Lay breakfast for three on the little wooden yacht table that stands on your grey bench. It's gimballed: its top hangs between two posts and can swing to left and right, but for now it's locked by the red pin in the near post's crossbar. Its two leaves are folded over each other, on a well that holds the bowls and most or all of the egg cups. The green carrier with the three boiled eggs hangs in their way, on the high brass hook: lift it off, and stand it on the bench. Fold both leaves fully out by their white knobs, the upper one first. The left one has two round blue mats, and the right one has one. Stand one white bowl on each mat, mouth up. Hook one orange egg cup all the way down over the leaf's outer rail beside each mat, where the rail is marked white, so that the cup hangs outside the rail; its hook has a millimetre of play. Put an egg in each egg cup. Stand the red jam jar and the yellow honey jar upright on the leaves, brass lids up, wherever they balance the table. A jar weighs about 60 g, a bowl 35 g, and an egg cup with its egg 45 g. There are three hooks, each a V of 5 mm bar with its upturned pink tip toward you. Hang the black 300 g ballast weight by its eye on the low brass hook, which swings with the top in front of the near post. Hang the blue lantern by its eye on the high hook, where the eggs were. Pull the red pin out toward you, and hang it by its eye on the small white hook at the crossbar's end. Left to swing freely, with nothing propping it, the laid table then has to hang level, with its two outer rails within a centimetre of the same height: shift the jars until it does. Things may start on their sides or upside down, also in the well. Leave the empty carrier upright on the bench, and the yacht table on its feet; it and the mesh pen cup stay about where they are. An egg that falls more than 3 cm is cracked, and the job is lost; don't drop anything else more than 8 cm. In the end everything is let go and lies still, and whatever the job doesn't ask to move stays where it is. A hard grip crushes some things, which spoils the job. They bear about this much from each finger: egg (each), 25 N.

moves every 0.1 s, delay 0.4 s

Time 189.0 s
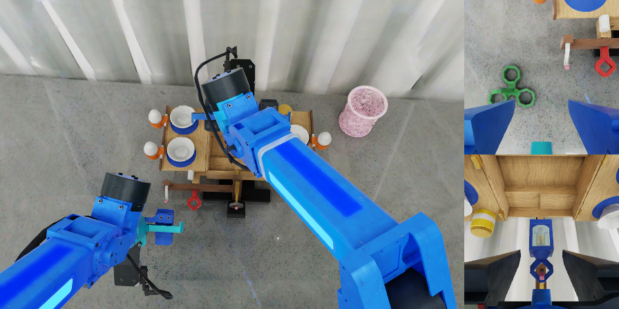C565 R506657349499573568400498501054 L461675299500592538600501496062

R508480475499499500500 L533500513526499498494
R517480472498498499500 L538500518533497498500
R533491471497495498500 L539504520536497497491
R544499472496492498500 L537505521537496496491
R549502473496491499500 L527502517529496496495
R547501474497490499500 L519497514522497496500
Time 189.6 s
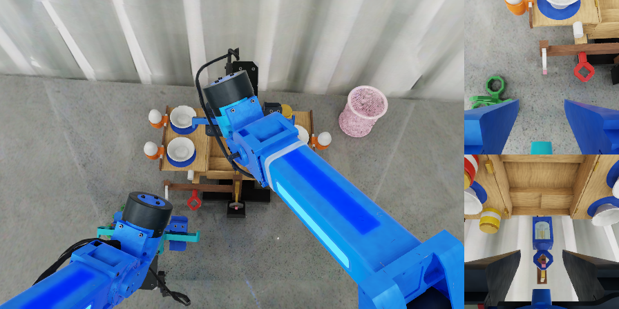C565 R507652344498574568400497500054 L468676299502585552600502494052

R545500474497489499500 L508495510513498497500
R545501474497489499500 L502495505506499498500
R543500474497490499500 L499495502503499499500
R541501474497490499500 L498498501
R529501479497491499500 L499498501
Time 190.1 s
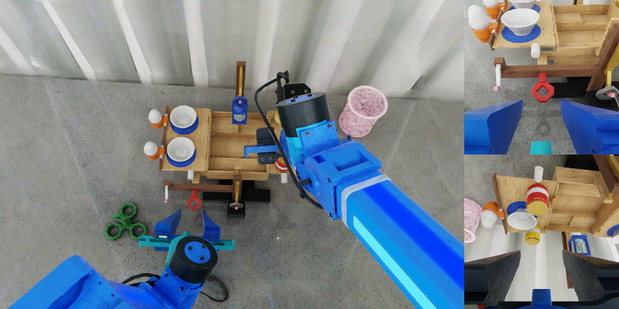C565 R530651329493579561401499490054 L483682305503553585600501496044

R520502485498493499500 L499499501
R507501491499495500500
R501500495
R497499497
R498499497
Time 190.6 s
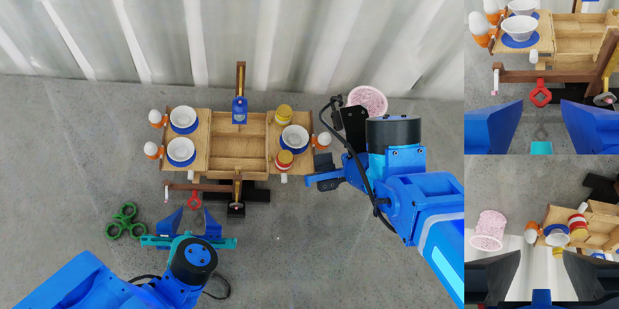C565 R549651318487581557402499479054 L484680306503550586600500497044

R498499497
R498500498
hold
hold
hold
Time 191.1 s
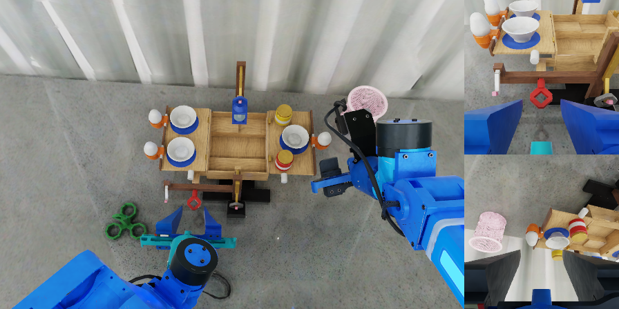C565 R551651317485582556403499476054 L484680306503550587600500497044

hold
L500503504
L500505509
L500505512
L502504511
L502503506
L502501503
